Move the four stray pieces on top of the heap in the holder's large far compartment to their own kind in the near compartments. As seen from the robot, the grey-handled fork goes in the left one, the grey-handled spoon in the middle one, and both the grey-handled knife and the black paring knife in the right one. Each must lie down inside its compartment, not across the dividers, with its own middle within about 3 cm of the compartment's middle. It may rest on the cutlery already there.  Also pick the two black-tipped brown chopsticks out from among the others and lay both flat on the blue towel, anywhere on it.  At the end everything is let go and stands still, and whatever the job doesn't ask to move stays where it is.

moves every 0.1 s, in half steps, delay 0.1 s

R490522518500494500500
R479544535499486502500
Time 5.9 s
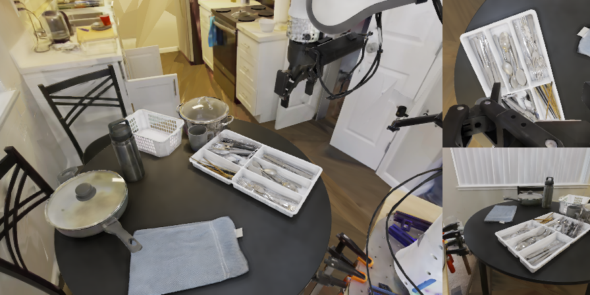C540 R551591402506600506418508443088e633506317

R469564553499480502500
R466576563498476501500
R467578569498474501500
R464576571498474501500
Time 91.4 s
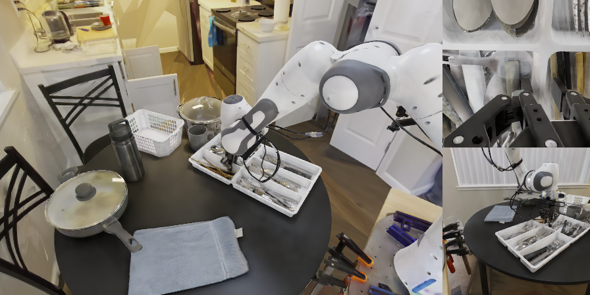C540 R510695448500600509442508419028e574558375

R496502499
R498502499
hold
hold
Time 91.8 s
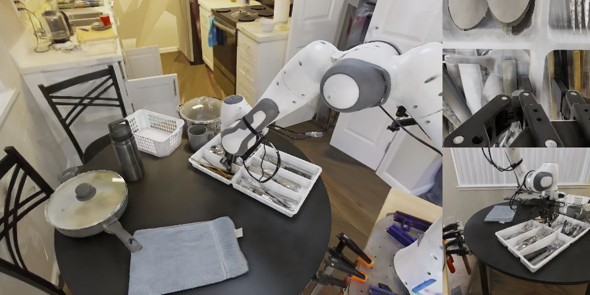C540 R509695448500600509441507419028e575558376

hold
R498466499
R498428499
R517418505496496501492
R541420508491494502492
R553450505487492500495
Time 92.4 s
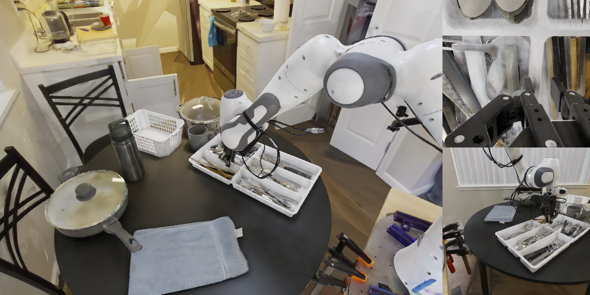C540 R509687450497600510441506419020e577554376

R553478504487490500500
R541498496489490501500
R528508490490490499500
R520508489491490502500
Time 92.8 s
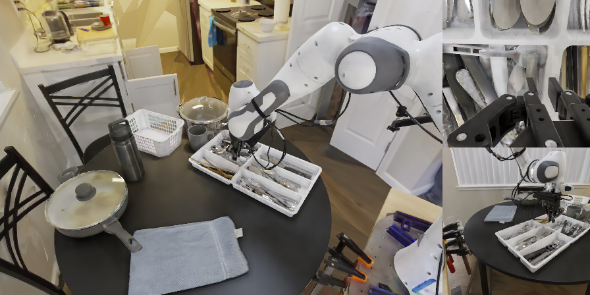C540 R516685452497600506443503418020e582550378

R515506492491490502500
R514504496493492502500
R509502497493494502500
R506500495495494503500
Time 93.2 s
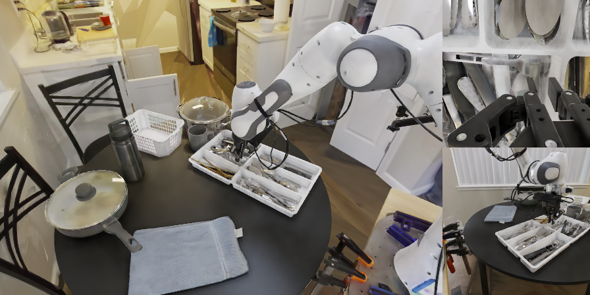C540 R518686452496600505444502417020e583550379

R502500494496494501500
R500500492496494501500
R498498493496496501500
R500498494496496501500
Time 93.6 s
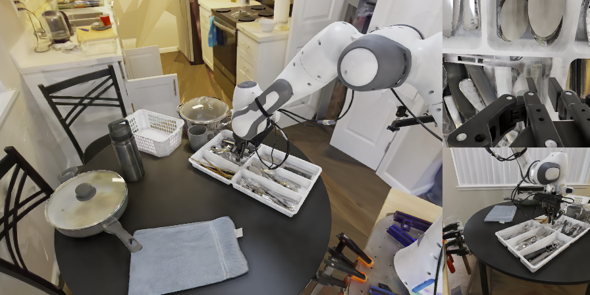C540 R518686452496600504445501416020e583550379

R500498494
R501498496
R503498497
hold
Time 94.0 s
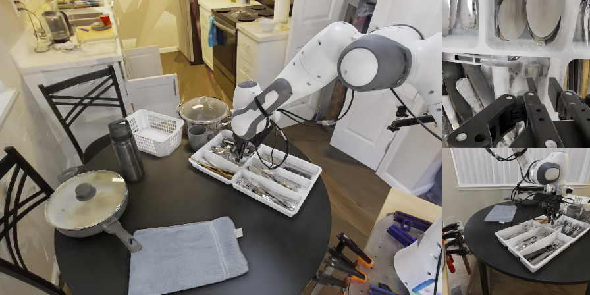C540 R518686452495600503446500416020e583550379

hold
hold
hold
hold
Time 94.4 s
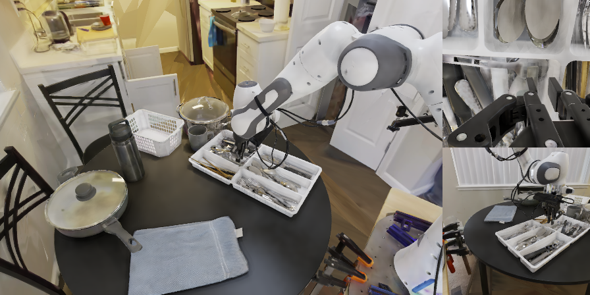C540 R518686451496600502446499416020e583550379

hold
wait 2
R498512508
R495524511505500497500
R493536508
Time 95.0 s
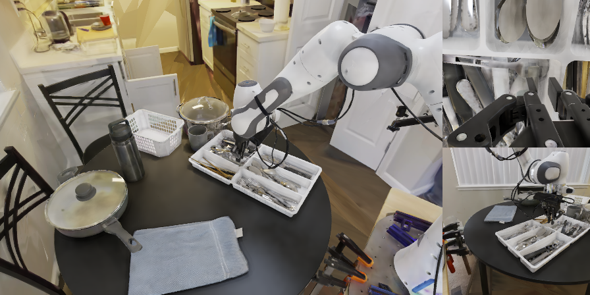C540 R519686452496600502446500416020e583550379

R493546508
R491550508
R490548512
R487544515
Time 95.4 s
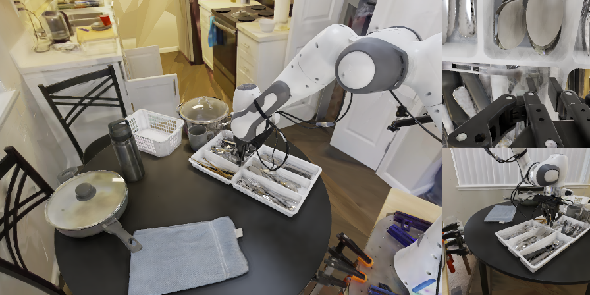C540 R520690450498600501447500415020e582552379

R487540517505502504500
R487532517505502504500
R487532517505500504500
R485534514505500504500
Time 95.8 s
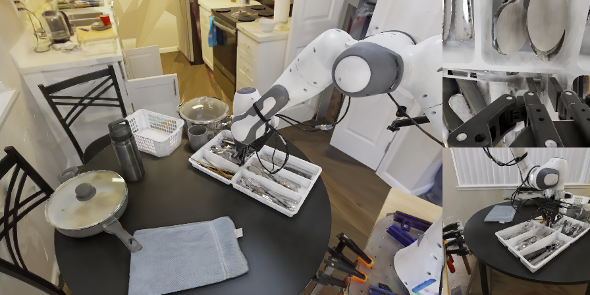C540 R520693450498600501447500415020e582554380

R485534514507500504500
R485530514507500504500
R486526512505500504500
R486522512505500504500
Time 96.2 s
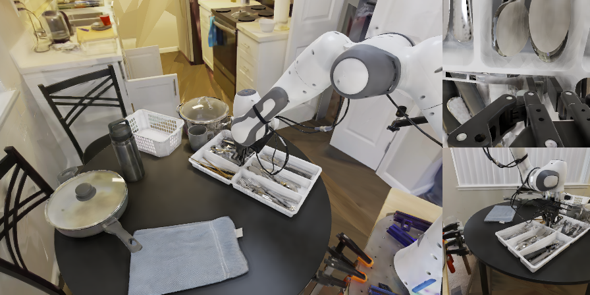C540 R520694450498600501447500415020e581555380

R486520512505500504500
R486520512505500504500
R488518511
R491514508504500501480
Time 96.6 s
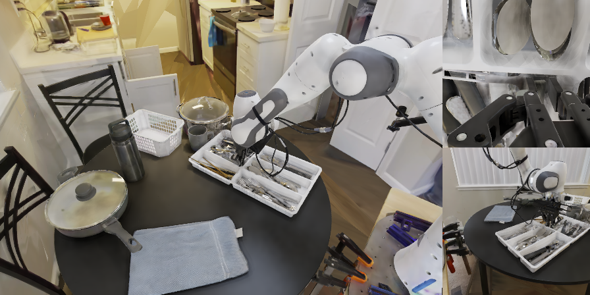C540 R519695451497600503447500415020e581556381

R494510505502500501480
R497510503502500501483
R500508500501502498486
R502508499501502498486
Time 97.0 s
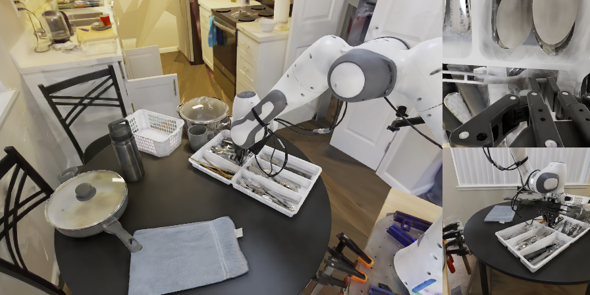C540 R518696452496600504447501415014e581557381

R502508499501502498486
R502506499
R502506499
R503506497
R503506497
R503506497
R503506497
R503506497
R503506497
R503506497
R503506497
R503506497
R503506497
R501492496
R502478494
R502446494
R502414494
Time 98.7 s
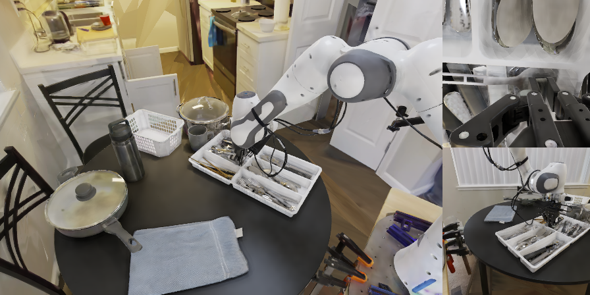C540 R517696453496600504447501415014e581556381

R517384484
R535362473499502496490
R568386447498504491490
R595416428499504489490
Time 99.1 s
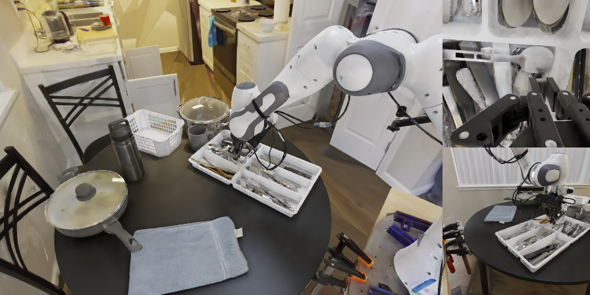C540 R516683454494600507447502415014e583550378

R615448418500506487490
R599466429501506490490
R596472431503506490490
R597470429505506491490
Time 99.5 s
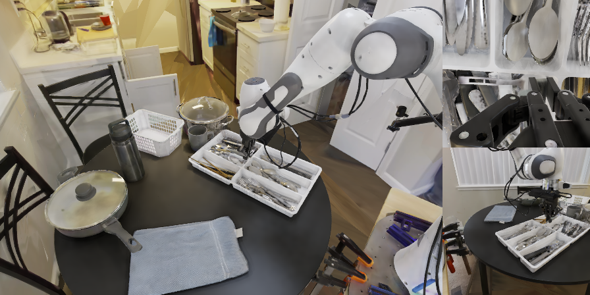C540 R529681446499600507446505416014e587539373

R602468424507506492490
R584466436504504495490
R587464434504504495490
R591462434504506495490
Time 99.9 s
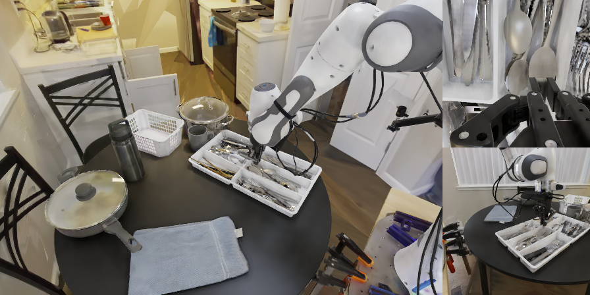C540 R539681439502600509445509417014e589534369

R601464428506506493490
R584466438506506495490
R583466433506506495490
R586466430506506495490
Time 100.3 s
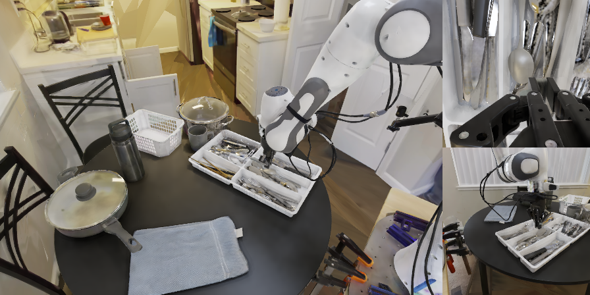C540 R548680434505599511445512417014e591530366

R596466425506506493490
R580468434504506495490
R581474433503506497490
R581480433503506497490
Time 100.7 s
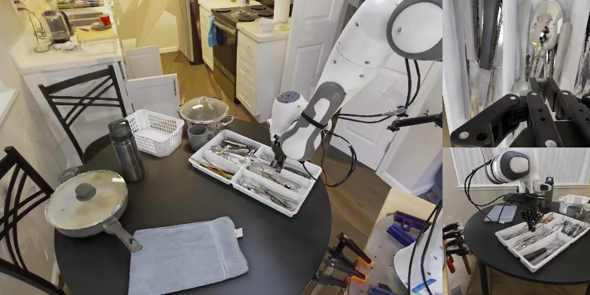C540 R558680428508599514444516418014e592526362

R583486433506506495490
R568506441503506497490
R547520449
R531528461
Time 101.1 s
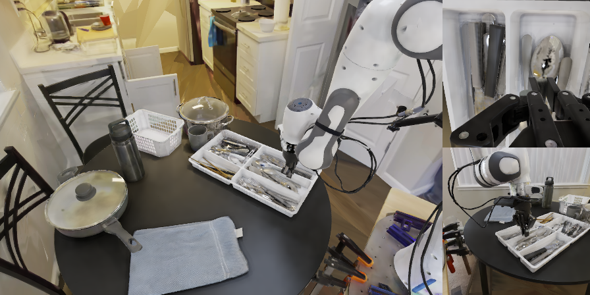C540 R567683422511598516444519419014e591525359

R522522475
R518524482
R514522488
R512520489
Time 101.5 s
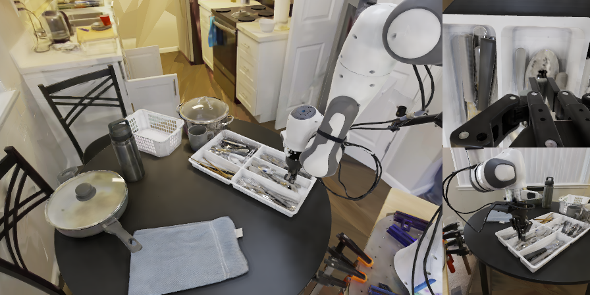C540 R569687420510598516444519419014e589527361

R511518491
R508516494
R507508496
R506508495
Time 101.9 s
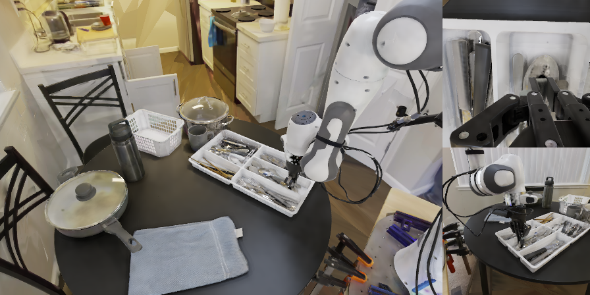C540 R569691419511598516444519419014e587530362

R506508495
R506510493
R506506493
R506500493
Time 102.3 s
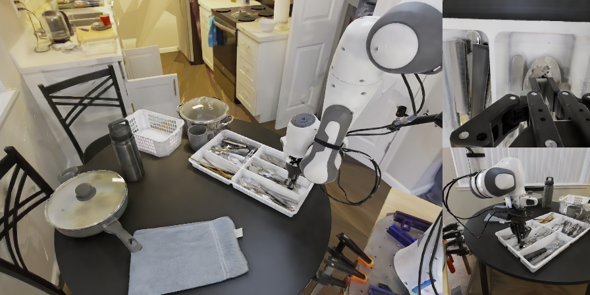C540 R569693420510598516444519419014e586531363

R507500492
R507500492
R507500492
R507500492
R507500492500504500514
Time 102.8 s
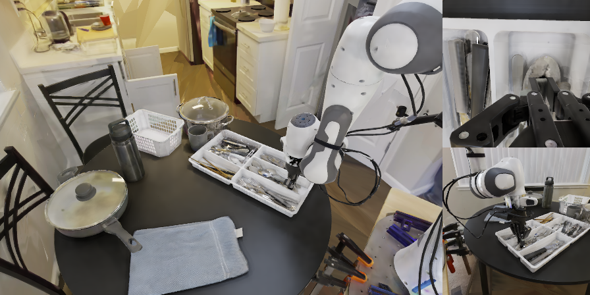C540 R569693420510598516443519420014e586531363

R509500492500502500509
R509500492500502500509
R506498495
R503494497
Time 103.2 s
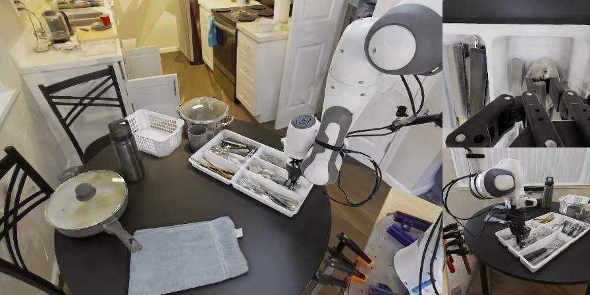C540 R570693419511598516442519421023e585532363

R502494499
R500492500
R498492499
R498492499
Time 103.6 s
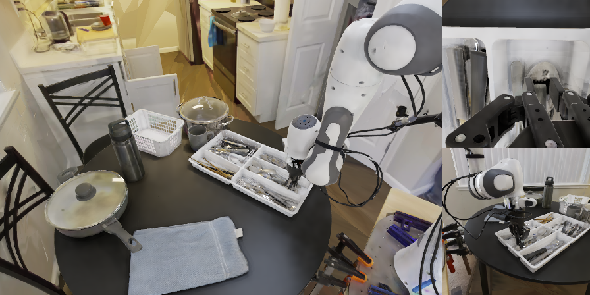C540 R570693419510598516442519421023e585531363

R498494499
R498494499
R498494499
R500494500
R501494498
R501496498
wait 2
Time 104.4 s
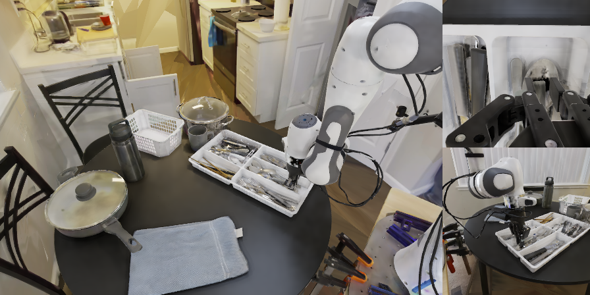C540 R570692419510598516442519421023e586530362

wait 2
R497464495
R493424489
R474420511498498501500
R457428533496498505500
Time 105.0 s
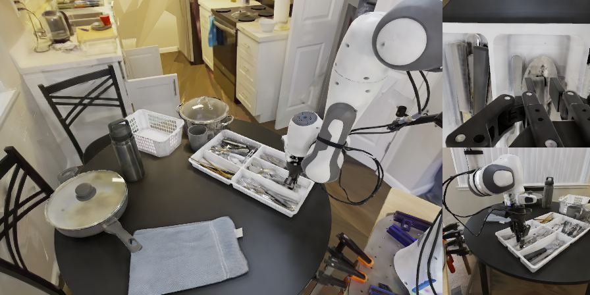C540 R567685419510598517442519421023e590527361

R449448545494498507500
R444476562493498508500
R440496574491498510500
R434508580491498510500
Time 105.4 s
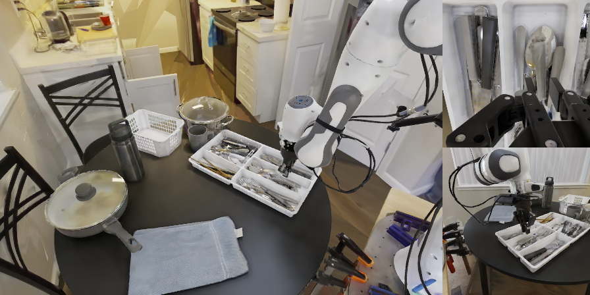C540 R560678427505599515441516421023e595524361

R445518563491498508500
R442526566491496508477
R436532566491496508477
R427532574491496510480
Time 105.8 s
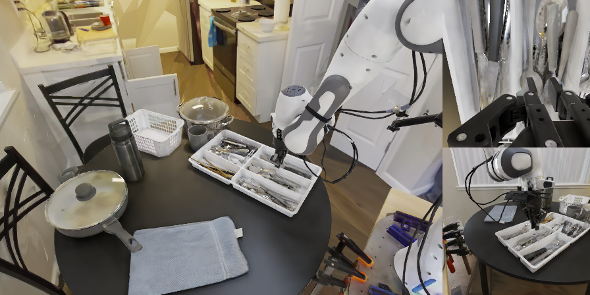C540 R553677436502599514441512420005e596527366

R439532563491498510490
R436532566491498510500
R433532570490498512500
R424530577490498512500
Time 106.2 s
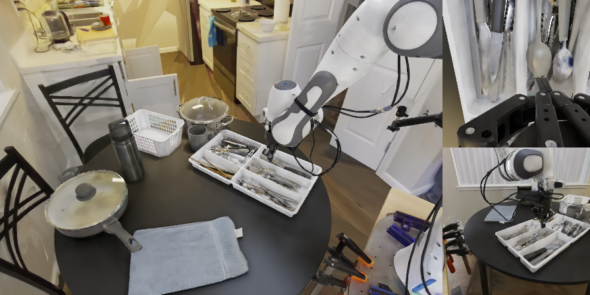C540 R546677445498599513441509420000e595531371

R435530564491498510500
R435534564490498512500
R435538562488496511500
R436538560488496511500
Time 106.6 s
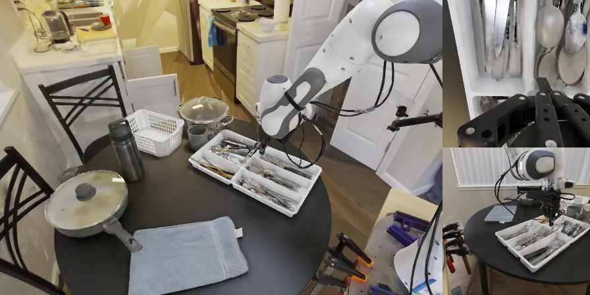C540 R539678454495599511441506420000e594537377

R439538557490498512500
R452536540491498510500
R458542529491498510500
R462544522491498508500
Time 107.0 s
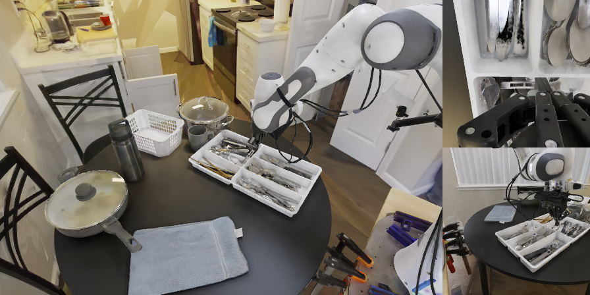C540 R535679460493599510441504419000e594541380

R465544521492498506500
R467542519492498506500
R468540517494498507500
R470540516494498507500
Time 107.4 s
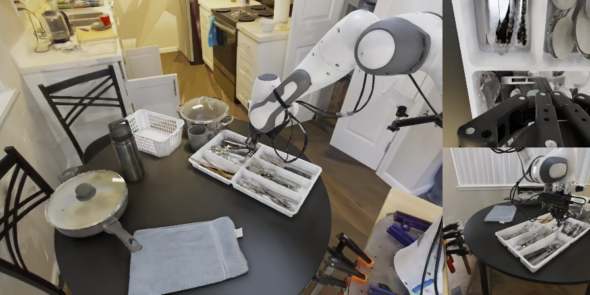C540 R532682462493599510441504419000e593545382

R471540514494498507500
R471538512492498506500
R474534509493498504500
R475530505493498504500
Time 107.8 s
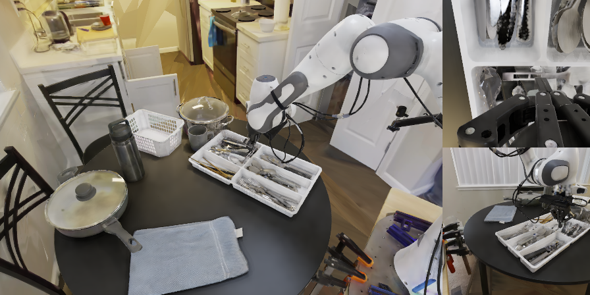C540 R531684464493599509441503420000e592548384

R479528502494498507500
R479526500494498507500
R482526499494498505500
R482526499494498505500
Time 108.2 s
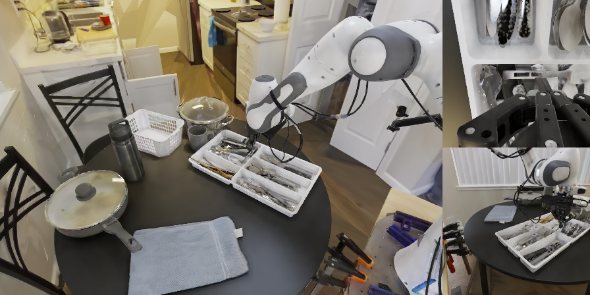C540 R530684464492599509441503419000e591549384

R485524500494498505500
R489518501
R495510503
hold
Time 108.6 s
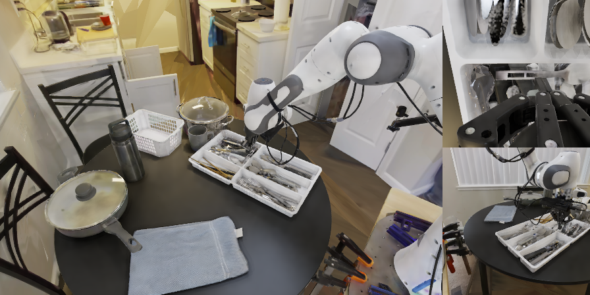C540 R528688464490599507442500419000e591552385

R501496502
R502494499
R503494497
R502496494
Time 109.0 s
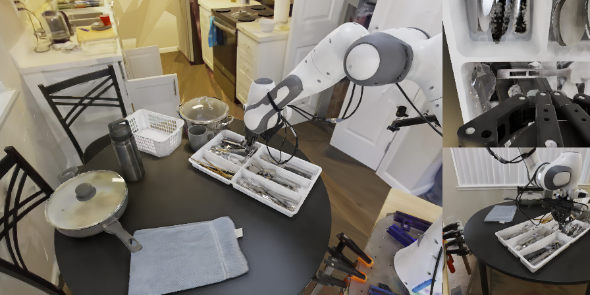C540 R528687465490599507442499419000e591552386

R504496495
R503496497
R503496497
R503496497
R503496497
R503496497
R503496497
R503496497
R503496497
R503498497
R503498497
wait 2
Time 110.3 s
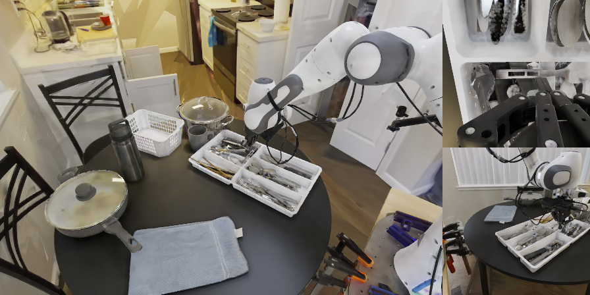C540 R528687464490599506442499419000e591552386

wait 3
R498512506
R499520510
R499530510
R500538508
R500542508
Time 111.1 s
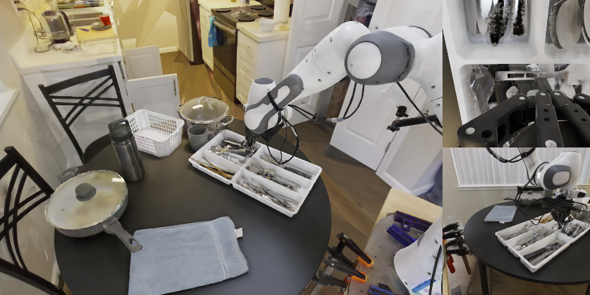C540 R529688464490599506442499419000e591552386

R499544510
R495534515
R492526519
R491520522
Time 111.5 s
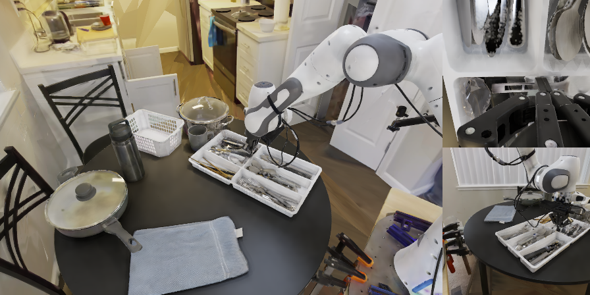C540 R530691462491600504442498419000e591553386

R489518524505500504500
R494518525505500504500
R501516525
R506514523
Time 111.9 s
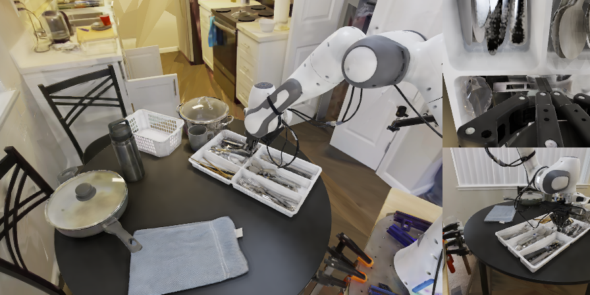C540 R529692464491599506441499419000e591554387

R511508520
R511506518
R511504518
R510504516
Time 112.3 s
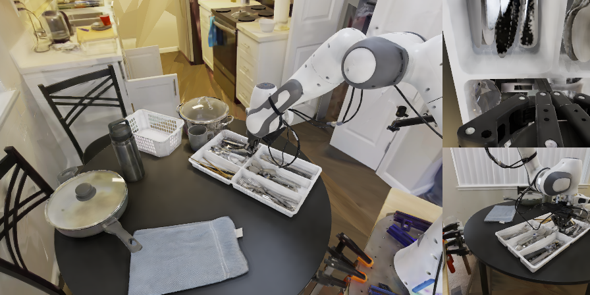C540 R532693466490599506441499419000e592555388

R510504516
R505504512
R502504509
R498504506
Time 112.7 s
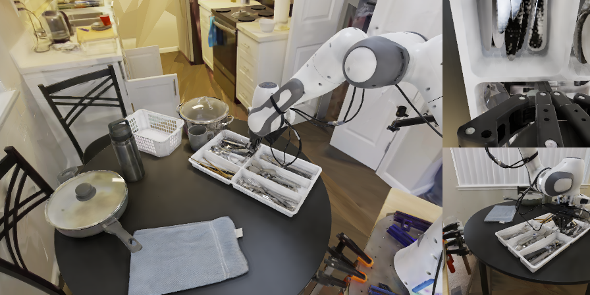C540 R533693467491599506441499419000e593555388

R496504505
R494504505
R494504505
R496504505
R497504503
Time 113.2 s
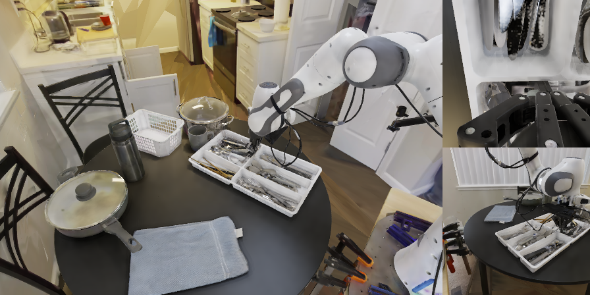C540 R533693467490599506441499419000e593555388

R497504503
hold
hold
hold
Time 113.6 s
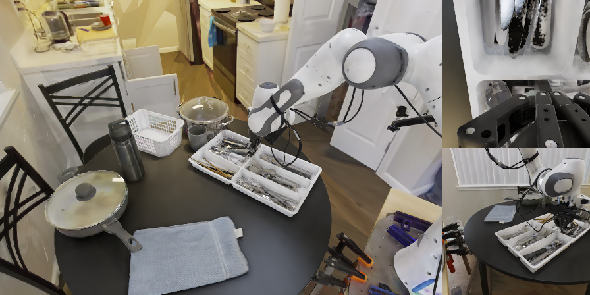C540 R533693468490599507442500419000e593556388

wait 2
R497486497
R493470496
R477468479497500495500
R465468462494500492500
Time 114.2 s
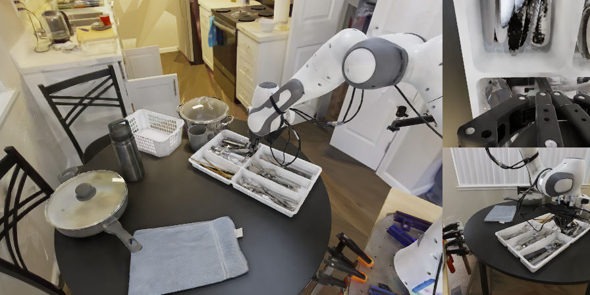C540 R532692468489599507442499419000e592556388

R458474446493500488500
R454476438492502485500
R467488450494504486500
R486500471495506488500
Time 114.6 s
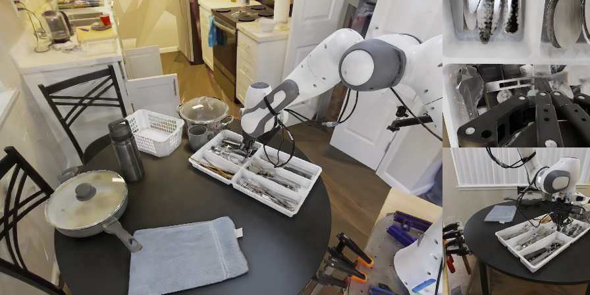C540 R523692461491600503444498417000e589556387

R506508487497506489500
R517514499499506489500
R518518501501506490500
R515520500500506492500
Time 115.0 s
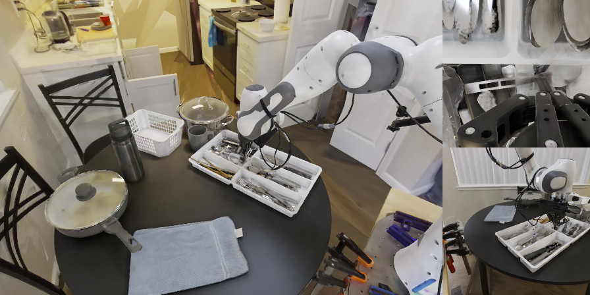C540 R522693459492600502444497417000e587557386

R513516500500506492500
R513516500500506492500
R513516498500506492500
R513514498500506492500
R513514498500506492500
R513514498500506492500
R516514501500506492500
R522514504500506492500
R525514506500506492500
R529512509500506492500
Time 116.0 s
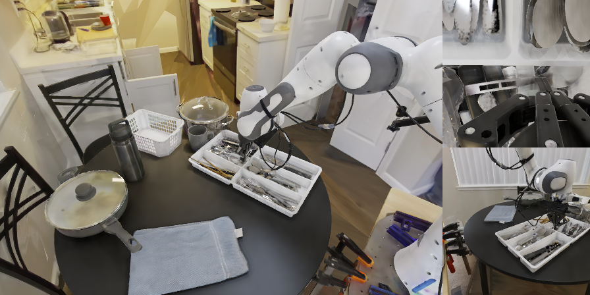C540 R523693459492600502443497418000e587557386

R533512510500504492500
R536512511500504492500
R538512512500504492500
R540512512500504492500
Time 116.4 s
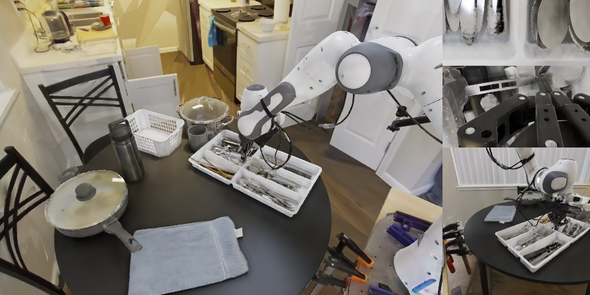C540 R524693460492600503443498418000e588557386

R537512509500504492500
R534512506500502492500
R530514503500502492500
R529514500500502492500
